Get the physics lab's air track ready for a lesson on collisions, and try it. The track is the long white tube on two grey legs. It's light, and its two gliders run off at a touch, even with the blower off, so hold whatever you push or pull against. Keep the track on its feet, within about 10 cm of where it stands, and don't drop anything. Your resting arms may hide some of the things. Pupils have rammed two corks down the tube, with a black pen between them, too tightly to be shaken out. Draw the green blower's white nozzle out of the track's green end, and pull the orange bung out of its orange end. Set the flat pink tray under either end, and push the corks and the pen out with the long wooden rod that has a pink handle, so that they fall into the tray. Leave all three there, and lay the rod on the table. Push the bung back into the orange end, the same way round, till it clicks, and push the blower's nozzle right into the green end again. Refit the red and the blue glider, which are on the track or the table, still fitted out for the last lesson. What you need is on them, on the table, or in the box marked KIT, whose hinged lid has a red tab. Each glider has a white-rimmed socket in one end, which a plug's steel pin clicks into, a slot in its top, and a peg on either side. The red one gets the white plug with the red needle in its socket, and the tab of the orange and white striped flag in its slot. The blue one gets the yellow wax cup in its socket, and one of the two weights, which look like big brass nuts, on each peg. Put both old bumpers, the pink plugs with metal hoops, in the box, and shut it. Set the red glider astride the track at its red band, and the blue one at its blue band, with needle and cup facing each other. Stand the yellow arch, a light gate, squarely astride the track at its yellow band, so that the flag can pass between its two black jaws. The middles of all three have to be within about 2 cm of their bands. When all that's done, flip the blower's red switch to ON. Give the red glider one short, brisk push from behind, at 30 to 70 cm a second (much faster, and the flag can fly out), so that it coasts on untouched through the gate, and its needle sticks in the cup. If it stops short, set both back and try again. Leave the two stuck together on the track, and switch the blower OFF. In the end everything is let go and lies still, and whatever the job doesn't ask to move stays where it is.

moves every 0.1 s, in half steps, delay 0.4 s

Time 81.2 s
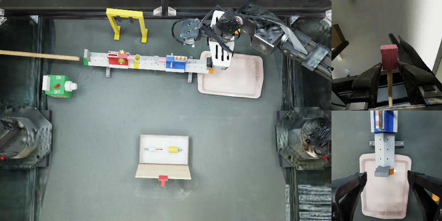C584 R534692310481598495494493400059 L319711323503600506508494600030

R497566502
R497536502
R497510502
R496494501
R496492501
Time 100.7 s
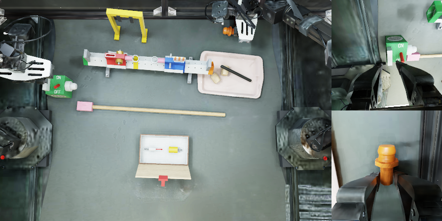C584 R565722343492600499493498400018 L410695293501600500600499497027

L502498503
L501498504
hold
R498466494 L503520500
R496430488 L505542496
R483428445 L504554492
R466440407505500504490 L502554493
R460460372 L501536494
R462470362 L501518494
R473476367 L500506493
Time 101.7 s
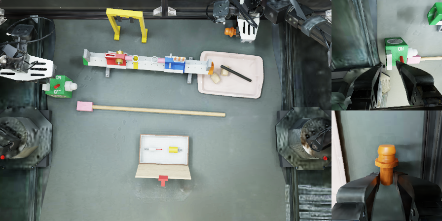C584 R566718340493600497492496400018 L411699294501600501600499497027

R481478373 L498506491
R473494420 L500504493
R465510461 L500504493
R475512491 L501502494
R489508499 L499502496
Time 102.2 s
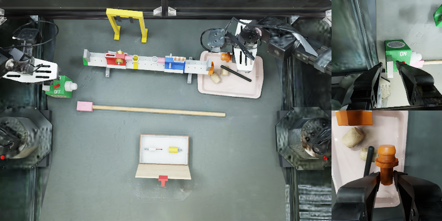C584 R559710313493600498492497400018 L411704294501600501600499497027

R493504500
R494502502
R493500500
R494500502
R494500502
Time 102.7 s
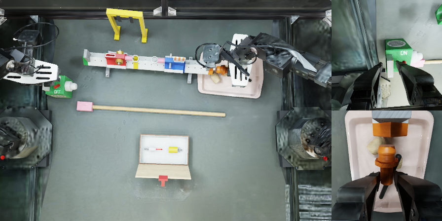C584 R556711305492600499492498400018 L411705293501600500600499497027

R494498502
R496498501
R497498502
R497498502
R498498504
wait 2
L500500500500500500473
L503500500500500500473
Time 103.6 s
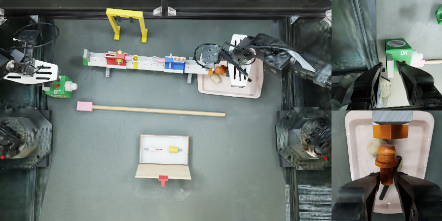C584 R555711305492600499492498400018 L411705293501600500600499497027

L503500500500500500486
L502500499500500500488
L502500499500500500488
L500500500500500500488
hold
hold
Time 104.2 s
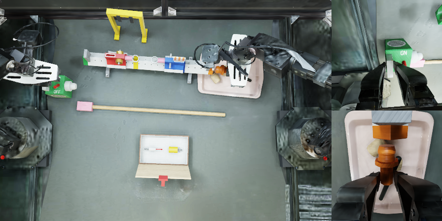C584 R555711305492600499492498400017 L411705293501600500600499497012

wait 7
L500476510
L502452519
L505446569502502499490
L504454613503504498490
L497490631503502498490
L495520628503502498490
L510528585
L524524547
L523510523
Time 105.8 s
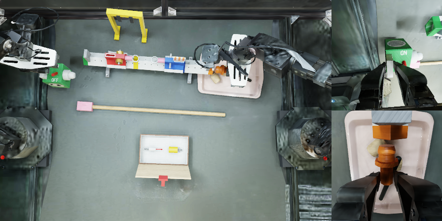C584 R555711305492600499492498400017 L411698303500600498600500494012

L515498513
L509492511
L507490512506498498490
L507490512506500498490
L506488511
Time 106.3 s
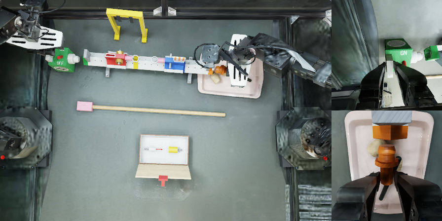C584 R555711305492600499492498400017 L413704316500600498600500493012

L503492508
L504494505
L502496503
L501496502
L501496502
